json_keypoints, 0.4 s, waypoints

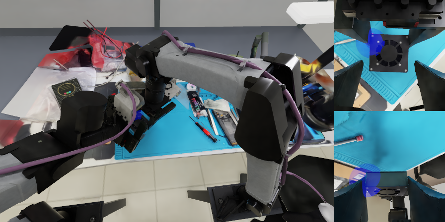R 273 30 80, -12 11 -99, -77 -64 2, 63. L 244 64 97, 52 -60 -61, -75 -66 1, 86. Camera 56 4 543, 46 -11 -88, -11 -99 6
{"right": {"points": [287.4, 16.6, 198.2, 304.5, 56.6, 79.0, 241.0, 3.3, 80.8]}, "left": {"points": [181.8, 136.0, 170.8, 204.3, 29.3, 97.9, 284.0, 99.6, 97.1]}}

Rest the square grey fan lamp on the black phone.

{"right": {"points": [287.1, 16.5, 198.9, 288.8, 43.4, 80.1, 257.0, 16.1, 80.9]}, "left": {"points": [187.0, 131.6, 163.7, 208.4, 24.6, 90.6, 288.8, 95.1, 89.1]}}
